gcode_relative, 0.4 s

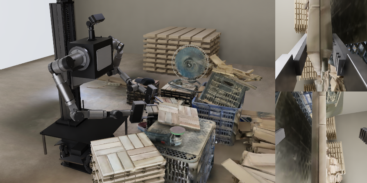R 417 106 89, 70 70 -12, 20 -3 98, 92. L 429 270 86, 82 -54 -20, -21 4 -98, 23. Camera 943 -1676 918, -32 88 -34, 94 34 0

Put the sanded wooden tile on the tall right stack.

T1 G91 G1 X14.4 Y10.0 Z-0.9 A0.4 B0.2 C0.1 S67.2
T2 G91 G1 X0.0 Y0.0 Z0.0 A0.0 B0.0 C0.0 S0.0
